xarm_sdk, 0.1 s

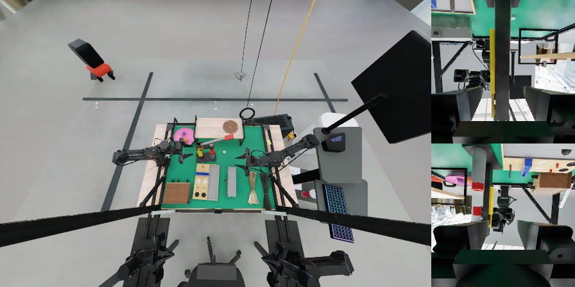R -55 -122 212, 11 94 -32, -99 10 -5, 43. L 35 197 193, 10 -98 -19, 99 10 0, 59. Camera -281 18 1024, 41 0 -91, 1 -100 0
right.set_servo_cartesian([-54.9, -122.3, 212.5, -170.7, 71.3, -86.8])
right.set_gripper_position(456)
left.set_servo_cartesian([35.3, 196.7, 192.8, -178.5, 79.2, 97.2])
left.set_gripper_position(624)

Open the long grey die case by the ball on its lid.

right.set_servo_cartesian([-99.3, -89.5, 179.6, -177.5, 63.4, -91.6])
right.set_gripper_position(451)
left.set_servo_cartesian([35.3, 196.7, 192.6, -178.5, 79.2, 97.3])
left.set_gripper_position(623)
